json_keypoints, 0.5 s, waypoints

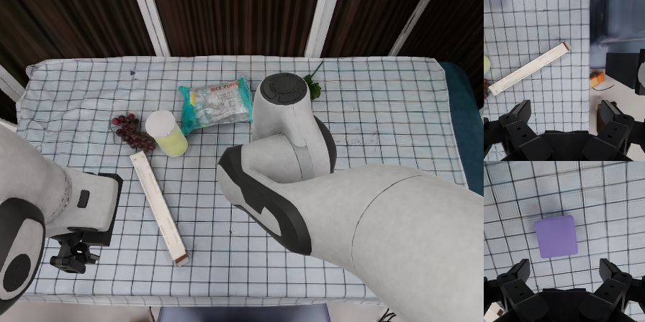R 521 -54 146, -1 1 -100, -12 -99 -1, 85. L 335 238 321, 0 1 -100, -100 2 0, 85. Camera 226 -17 881, 40 3 -92, 4 -100 -2
{"right": {"points": [521.4, -56.1, 265.9, 526.8, -2.4, 146.5, 514.3, -106.6, 145.2]}, "left": {"points": [335.1, 237.6, 441.3, 282.8, 239.4, 321.3, 387.7, 237.5, 321.4]}}

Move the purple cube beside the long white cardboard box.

{"right": {"points": [534.8, -44.6, 239.8, 534.9, 8.2, 119.9, 534.7, -96.7, 119.6]}}
